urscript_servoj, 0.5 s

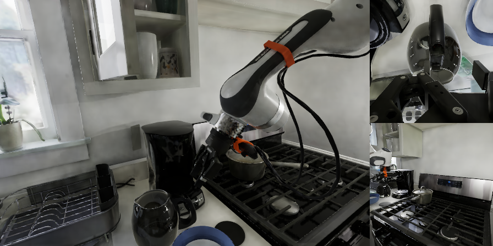R joints 35 7 5 -132 53 162 -76, 473 397 197, 20 50 -84, -93 36 0, 59. Camera 49 671 494, 84 -49 -22, -51 -86 -5
servoj([0.6135, 0.1228, 0.0823, -2.3077, 0.9209, 2.8357, -1.3298])
rq_move(82)

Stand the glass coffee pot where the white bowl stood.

servoj([0.6132, 0.1318, 0.0820, -2.2959, 0.9236, 2.8342, -1.3326])
rq_move(80)
